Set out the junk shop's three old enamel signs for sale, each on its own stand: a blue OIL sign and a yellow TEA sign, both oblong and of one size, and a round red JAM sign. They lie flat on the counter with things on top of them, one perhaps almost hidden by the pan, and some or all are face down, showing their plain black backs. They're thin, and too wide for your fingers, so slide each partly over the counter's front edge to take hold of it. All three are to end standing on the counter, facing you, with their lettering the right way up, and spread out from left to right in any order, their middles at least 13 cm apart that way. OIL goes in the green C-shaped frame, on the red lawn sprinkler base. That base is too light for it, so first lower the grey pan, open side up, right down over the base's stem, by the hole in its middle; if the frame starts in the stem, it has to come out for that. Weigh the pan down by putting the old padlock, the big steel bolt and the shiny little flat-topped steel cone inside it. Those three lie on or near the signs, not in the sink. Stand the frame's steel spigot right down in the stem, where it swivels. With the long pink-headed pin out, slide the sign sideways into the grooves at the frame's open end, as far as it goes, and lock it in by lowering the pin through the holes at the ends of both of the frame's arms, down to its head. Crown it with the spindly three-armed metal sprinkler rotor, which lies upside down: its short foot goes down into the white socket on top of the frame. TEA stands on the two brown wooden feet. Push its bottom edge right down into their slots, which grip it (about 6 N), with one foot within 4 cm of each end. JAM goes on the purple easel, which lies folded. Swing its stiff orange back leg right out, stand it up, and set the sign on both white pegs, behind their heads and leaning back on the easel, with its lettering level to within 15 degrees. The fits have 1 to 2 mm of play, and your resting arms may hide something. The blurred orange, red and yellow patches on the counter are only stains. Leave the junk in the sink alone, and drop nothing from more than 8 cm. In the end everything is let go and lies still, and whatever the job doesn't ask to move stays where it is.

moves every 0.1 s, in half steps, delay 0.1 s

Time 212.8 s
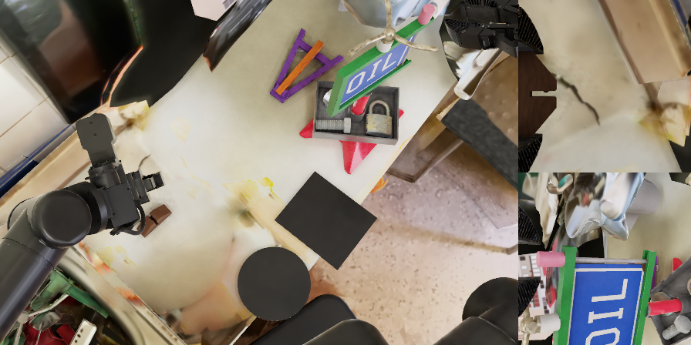C572 R570673366441559555433502426029e639656265 L438745320492593536596498527072e412657228

L506490487501538501490
L511490485501538501490
L511490485501538501490
L511492485500540500490
L511492485499540501490
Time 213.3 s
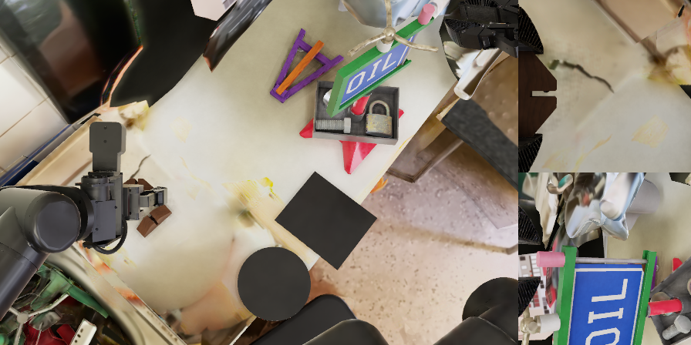C572 R570673366441559555433502426029e639656265 L441743316505593537600498492072e410651226

L511492485500538503490
L513492485501538501490e495490493
L512496484501538501490
L515496487500538500490
L515498487500540500490
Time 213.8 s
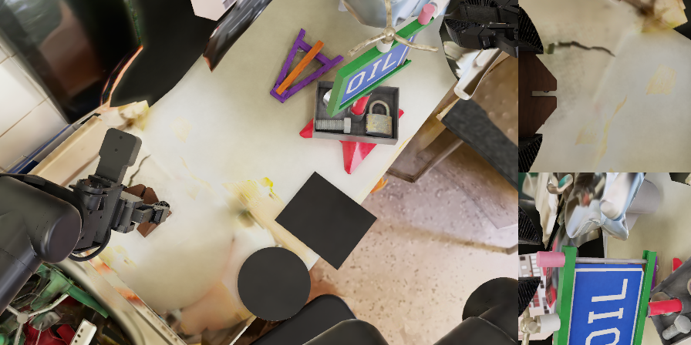C572 R570673366441559555433502426029e639656265 L445742312518593533589498454072e409647225

L512498487501540501490
L512500484501538501490
L512500484500538500490
L512502484500538500490
L512504484500538503490
